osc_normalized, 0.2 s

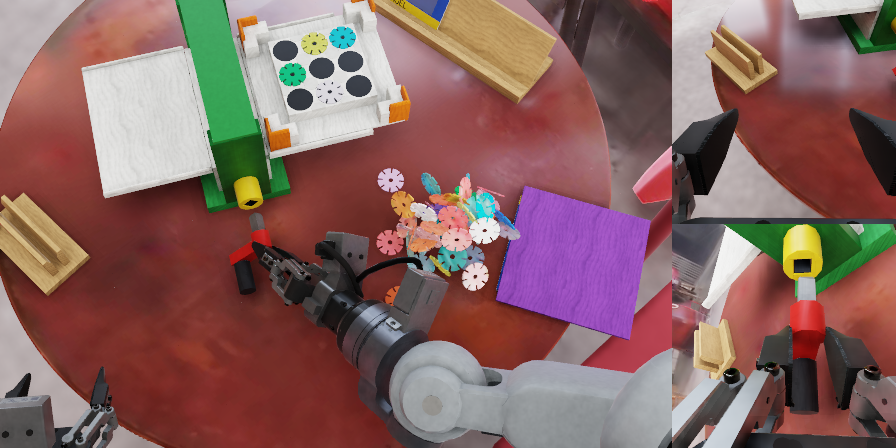R 432 -182 61, 92 5 -40, -29 -59 -75, 22. L 418 76 153, 69 -49 -53, -58 -82 0, 74. Camera 93 -8 971, 31 -26 -91, -65 -76 0

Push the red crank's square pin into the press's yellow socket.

[0.006, -0.004, 0.007, -0.002, -0.001, -0.004, 1.00, 0.000, 0.000, 0.000, 0.000, 0.000, 0.000, -0.49]
